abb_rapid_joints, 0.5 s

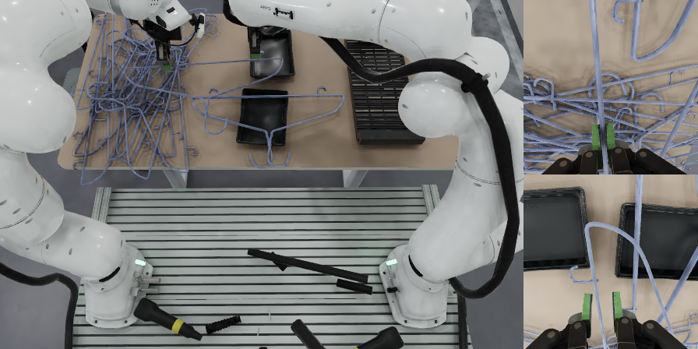R joints 21 28 25 -79 -12 105 137, 537 29 166, 1 -1 -100, -100 -1 -1, 20. L joints -17 5 2 -114 4 112 68, 525 280 125, -12 7 -99, -99 -9 11, 4. Camera -192 7 945, 42 0 -91, 0 -100 0
T_ROB_R: MoveAbsJ [20.9,28.0,24.9,-79.2,-12.3,104.6,136.6], vmax, fine, tool0;
T_ROB_R: g_MoveTo 20.0;
T_ROB_L: MoveAbsJ [-16.9,5.2,1.6,-114.0,3.8,112.5,68.4], vmax, fine, tool0;
T_ROB_L: g_MoveTo 4.2;

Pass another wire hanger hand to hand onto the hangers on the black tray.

T_ROB_R: g_MoveTo 20.4;
T_ROB_L: MoveAbsJ [-17.4,7.2,0.9,-111.1,3.9,111.3,70.1], vmax, fine, tool0;
T_ROB_L: g_MoveTo 0.0;
